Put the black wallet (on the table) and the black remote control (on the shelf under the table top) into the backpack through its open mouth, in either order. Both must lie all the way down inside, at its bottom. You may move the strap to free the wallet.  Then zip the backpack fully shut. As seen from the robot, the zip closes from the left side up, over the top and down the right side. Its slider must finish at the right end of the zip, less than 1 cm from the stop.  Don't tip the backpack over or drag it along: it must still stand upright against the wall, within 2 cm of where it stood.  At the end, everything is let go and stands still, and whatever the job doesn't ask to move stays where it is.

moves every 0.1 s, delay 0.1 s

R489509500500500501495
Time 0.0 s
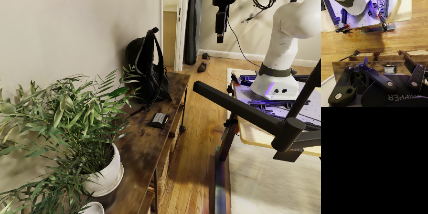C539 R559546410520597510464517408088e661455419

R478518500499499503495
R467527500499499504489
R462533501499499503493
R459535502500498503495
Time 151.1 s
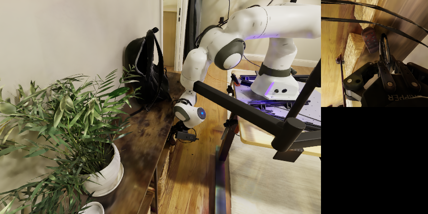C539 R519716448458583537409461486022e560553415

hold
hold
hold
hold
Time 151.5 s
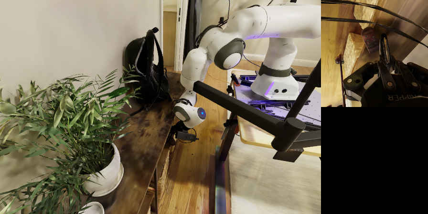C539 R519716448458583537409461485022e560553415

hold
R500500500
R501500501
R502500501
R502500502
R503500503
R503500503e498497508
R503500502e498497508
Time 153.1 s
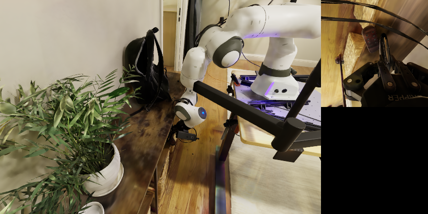C539 R520716449458583537409460485022e559553417

hold
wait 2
R497500496
R494500493
R491500490
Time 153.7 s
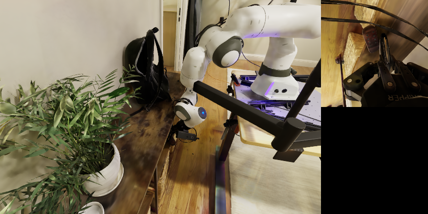C539 R520716448458583537409460485022e559553417

R489500489
R491498489
R494496490e499496499
R497494491e499493499
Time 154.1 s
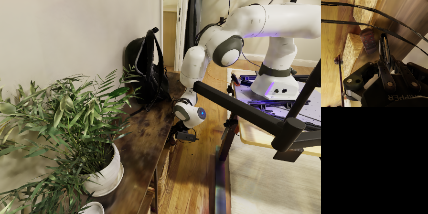C539 R518716446457583536410460484022e559552417

R500492493
R502490496
R504489498
R504487498502503500490
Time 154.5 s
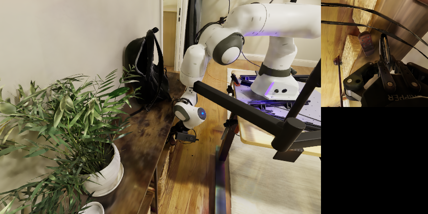C539 R518714443457583535410460484022e559549417

R505486497
R507485504503503503490e498484497
R509485511504504505490e498485497
R513487519504505507490
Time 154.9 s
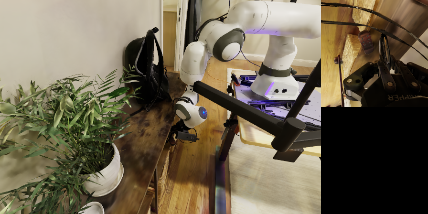C539 R518711443456582537410459484022e558546416

R515489524502506508490
R516491526501506509490
R515492527500506509490
R519495530498508509490
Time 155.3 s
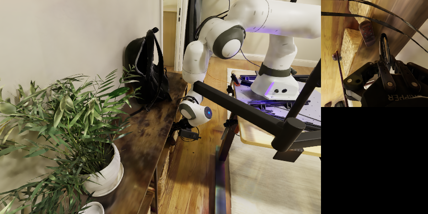C539 R523708450451577542413453486022e558544417

R522496533496510510490
R528499535493514510490
R533502535491517510490
R525503526492514508490
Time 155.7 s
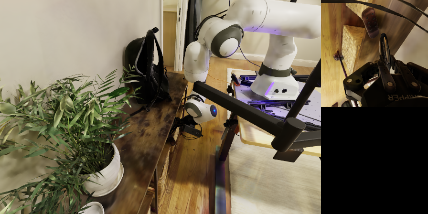C539 R531707459449574544417445497022e557544421

R525504518490516508490
R526504512488518508490
R528505505485520509490
R529505502484522508490
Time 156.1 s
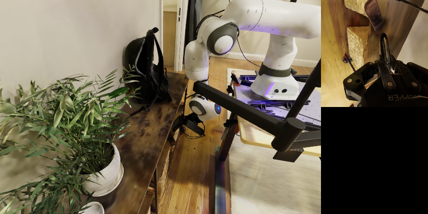C539 R538708463451575544420441512022e556544427

R527506498483523508490
R524507496483523508490e500500518
R521510495483523508490e501504517
R520513495483523508490
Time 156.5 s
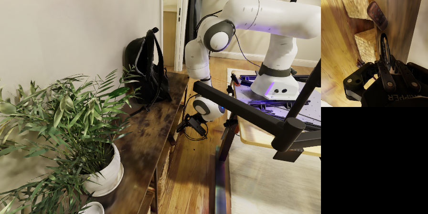C539 R547711461455580540431440541022e556544434

R519519494483523508490
R519526495483523508490
R519532496483524508490e507528518
R517538496484524508490e509534515
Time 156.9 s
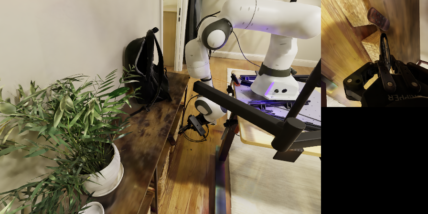C539 R551713457457583536444444561022e557546439

R513541495484523508490
R510542492485522508490
R507542492485522508490e512540506
R505542493485522508490e513539503
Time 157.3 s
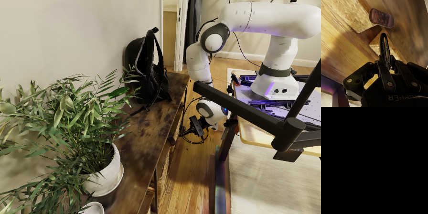C539 R554721454458585532463451579022e559552443

R502540493486521507490
R501537492487518506490
R501533494489516505490e510531492
R504527498492512503490e508525487
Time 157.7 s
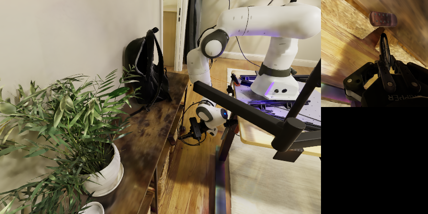C539 R553727450456585529481459589022e561558445

R504524500493509502490
R503522498494507501490
R502521498494507501490e505519479
R502521498494507501490e505519477
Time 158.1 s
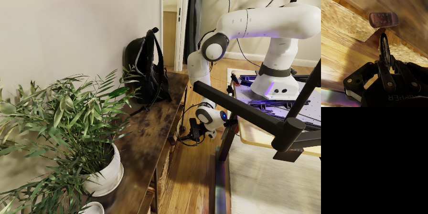C539 R552731449455585528491464593022e562562444

R502522497494507501490
R502521498495506501490
R504519501496505500490e505517479
R506517504497504499490e505515482
